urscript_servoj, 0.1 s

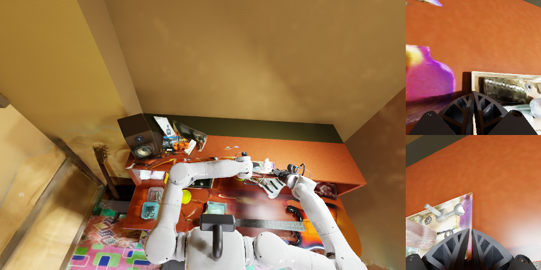R joints -3 14 6 -118 132 36 -30, 434 -389 282, 72 13 -68, -18 -91 -37, 4. L joints -7 -94 -1 -78 -157 0 69, 473 -224 277, 50 -31 -80, -4 -94 34, 5. Camera -86 56 1251, 63 1 -78, 4 -100 2
servoj([-0.0532, 0.2492, 0.0982, -2.0606, 2.3098, 0.6291, -0.5321]) # right
rq_move(243) # right
servoj([-0.1188, -1.6452, -0.0213, -1.3580, -2.7322, -0.0047, 1.2067]) # left
rq_move(241) # left

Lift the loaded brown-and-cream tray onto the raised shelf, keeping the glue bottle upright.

servoj([-0.0556, 0.2406, 0.0946, -2.0556, 2.3043, 0.6246, -0.5298]) # right
rq_move(255) # right
servoj([-0.1178, -1.6459, -0.0201, -1.3495, -2.7244, -0.0001, 1.1947]) # left
rq_move(255) # left
